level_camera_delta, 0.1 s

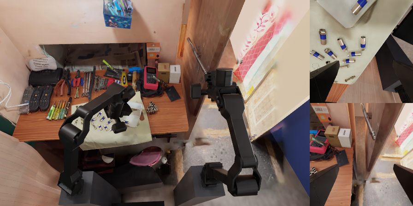R 243 681 503, -2 65 76, 100 -2 5, 86. L -215 883 415, -30 94 -16, 46 0 -89, 86. Camera 962, 1 85 52, 100 -1 0

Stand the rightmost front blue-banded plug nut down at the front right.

R500500500500500500500 L500505501500500500496
